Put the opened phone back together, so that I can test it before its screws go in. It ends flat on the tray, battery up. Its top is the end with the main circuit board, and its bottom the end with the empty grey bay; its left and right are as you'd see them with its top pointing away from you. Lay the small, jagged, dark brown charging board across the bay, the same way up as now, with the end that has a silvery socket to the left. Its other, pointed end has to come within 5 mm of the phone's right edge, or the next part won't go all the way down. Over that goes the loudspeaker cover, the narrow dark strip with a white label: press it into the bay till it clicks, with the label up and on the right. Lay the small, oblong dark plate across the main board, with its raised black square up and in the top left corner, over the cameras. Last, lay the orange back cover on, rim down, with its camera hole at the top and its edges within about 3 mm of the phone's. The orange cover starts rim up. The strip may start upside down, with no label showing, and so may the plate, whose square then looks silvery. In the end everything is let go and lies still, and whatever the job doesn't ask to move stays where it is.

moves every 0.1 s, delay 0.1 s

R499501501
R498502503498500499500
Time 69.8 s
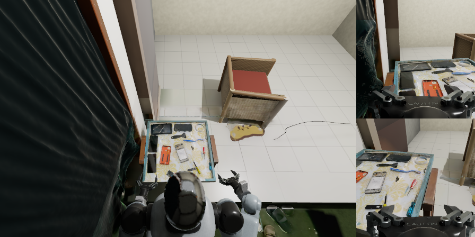C555 R580805353475559577595501530101e572769211 L449801352515526595599496485101e437748193

R489508515490500497500e579472508
R479511526485499494500e665420538
R464523530476494488460e701387614
R457534535468492484460e683366699
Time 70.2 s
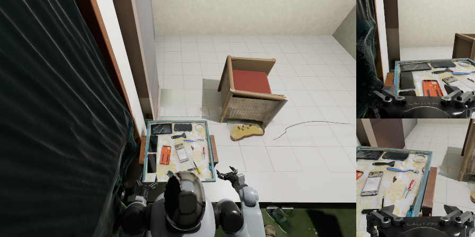C555 R577804361478565573596502528096e599757219 L449801352515526595599496485101e437748193

R454543539463481473466e617262812
R463551540460471460485e527249839
R479562545458460447495e441262835
R480563560459449440500e365299819
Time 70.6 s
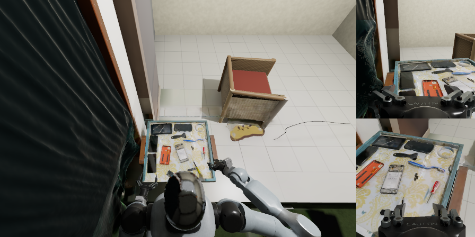C555 R558808371467578553587504548058e637724265 L449801352515526595599496485101e437748193

R465556577465437444500e313348788
R442547591469427452500e275402749
R419542598478422462500e272452699
R405538598486419472500e291497648
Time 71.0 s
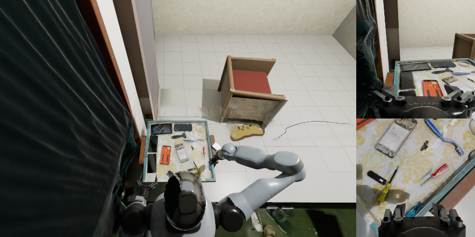C555 R562822382486598516556495583057e618687323 L449801352515526595599496485101e437748193

R403536588492424481500e329531599
R418533573496435489500e380551557
R456529546500467497500e446548524
R491526529502490499500
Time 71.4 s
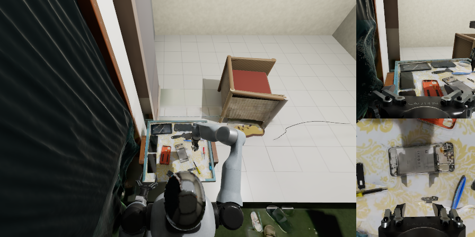C555 R533836413501600501468499595057e567694359 L449801352515526595599496485101e437748193

R495519511500496500500
R496512503e505518502
R501505502e510511500
hold
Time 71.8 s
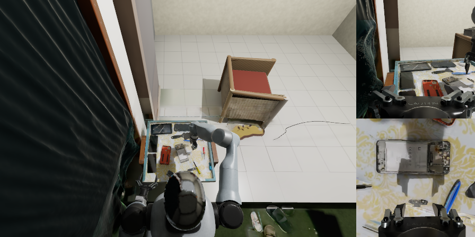C555 R532841416501600501464499593057e565702361 L449801352515526595599496485101e437748193

hold
hold
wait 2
R501504499
R501508499501500499500
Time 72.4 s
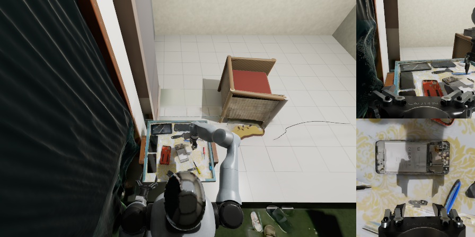C555 R531842416501600501464499593057e566704361 L449801352515526595599496485101e437748193

R501511499
R501511498e508514500
R501508499e511515500
R499505499
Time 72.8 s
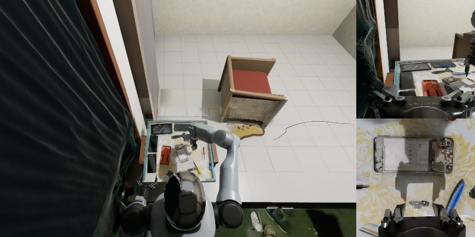C555 R532846415502600502464499593057e567706361 L449801352515526595599496485101e437748193

R498503500500501500460
R500502500500501500460
R499501500500500500460e505506499
R499501499500500500460e505505499
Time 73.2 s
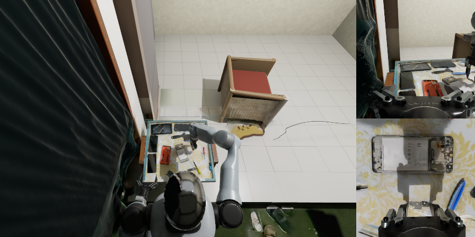C555 R532846416502600502465499594045e568709361 L449801352515526595599496485101e437748193

R499499498499500501460
R500496499499500500460
R500491500
R499486501e511496498
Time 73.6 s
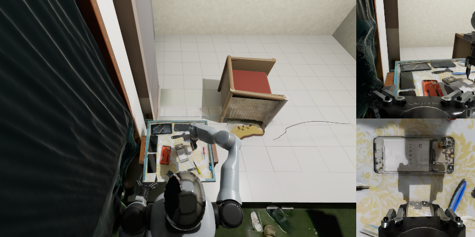C555 R532845415502600501465499594045e570709361 L449801352515526595599496485101e437748193

R499490500e511499498
R498497500
hold
hold
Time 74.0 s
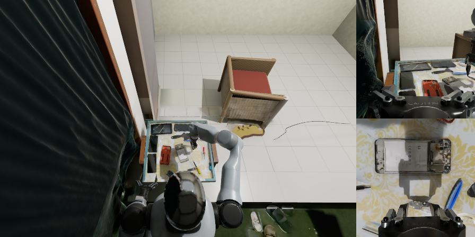C555 R532843415502600501465499594045e572708360 L449801352515526595599496485101e437748193

hold
hold
hold
hold
hold
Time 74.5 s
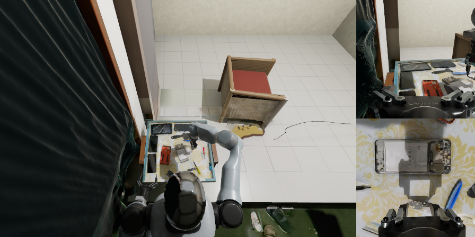C555 R532843416502600502465499594045e572707360 L449801352515526595599496485101e437748193

R500494499500499500490
R500488498500497500490
R495482493501485501490
R492480486500475501490
R488488477499465500490e506485497
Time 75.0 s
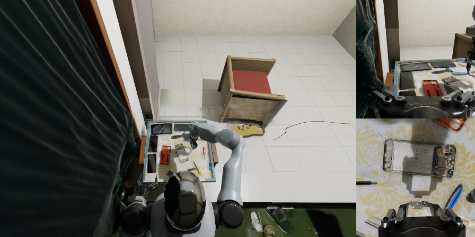C555 R530837412501600502447499585045e573703360 L449801352515526595599496485101e437748193

R487495473500458499490e504491498
R483500468499457501490
R483499469499457501490
R486499470499457500490
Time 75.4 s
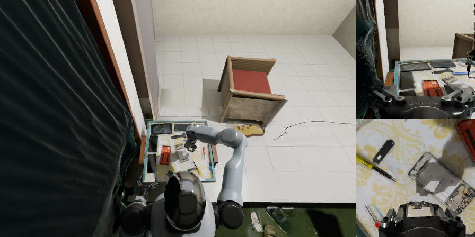C555 R524836403500600503407499537045e574698359 L449801352515526595599496485101e437748193

R484499469499457500490e500497499
R486500471499459499490e504502500
R484502471498461501490
R488509478498472501490
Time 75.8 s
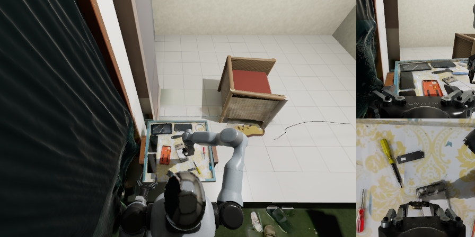C555 R518836392499600502403500475045e573697359 L449801352515526595599496485101e437748193

R493515485499483500490
R497515492499492500490e501515502
R499511495e505515501
R500505500
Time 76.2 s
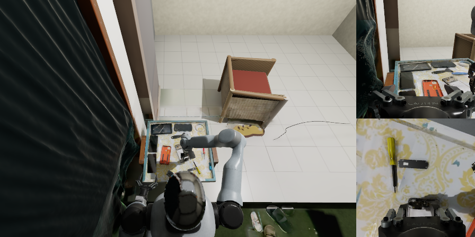C555 R516841388499600501408499461045e573700359 L449801352515526595599496485101e437748193

hold
hold
hold
R500502501
R500504501
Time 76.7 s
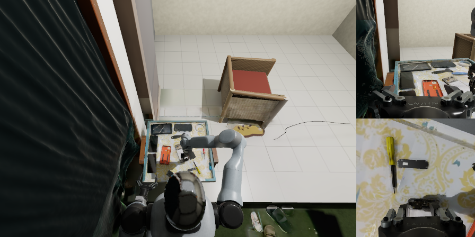C555 R516842388498600501408499461045e573702359 L449801352515526595599496485101e437748193

R499506500
R499506500501500500490
R499505499
R499504498e504509500
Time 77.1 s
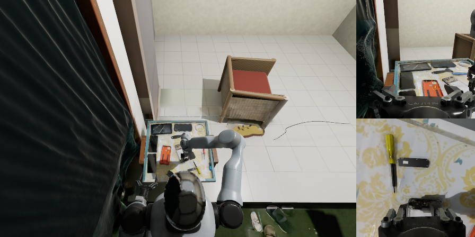C555 R516844389499600502408499461045e573704360 L449801352515526595599496485101e437748193

R499504498e504509500
R499503498
R500502500
R500502501
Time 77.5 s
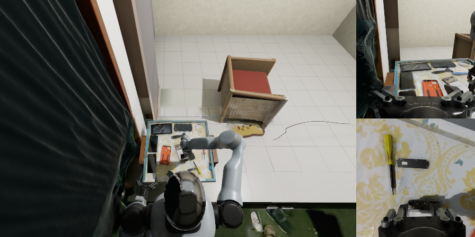C555 R516845388499600502408499461045e574705360 L449801352515526595599496485101e437748193

hold
hold
hold
Re502505500
Re502505500
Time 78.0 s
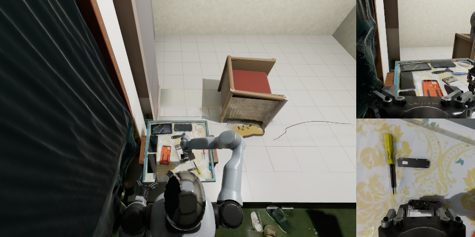C555 R516845388499600502408499461045e574706360 L449801352515526595599496485101e437748193

hold
hold
hold
R500500500500500500514
